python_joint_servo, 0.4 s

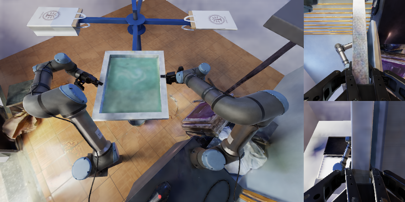R joints -75 -117 -93 -147 199 273, 573 -117 941, 7 100 2, 0 2 -100, 36. L joints -65 -134 -64 -164 56 -90, 524 320 940, -52 -86 2, -1 -2 -100, 36. Camera 70 2 1654, 40 -4 -91, -5 -100 2
right.servo_j([-1.316, -2.035, -1.615, -2.558, 3.470, 4.769])
right.gripper.move(0.036)
left.servo_j([-1.138, -2.333, -1.117, -2.861, 0.980, -1.574])
left.gripper.move(0.036)

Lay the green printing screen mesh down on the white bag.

right.servo_j([-1.312, -2.046, -1.635, -2.528, 3.475, 4.768])
right.gripper.move(0.000)
left.servo_j([-1.133, -2.339, -1.141, -2.832, 0.985, -1.574])
left.gripper.move(0.000)
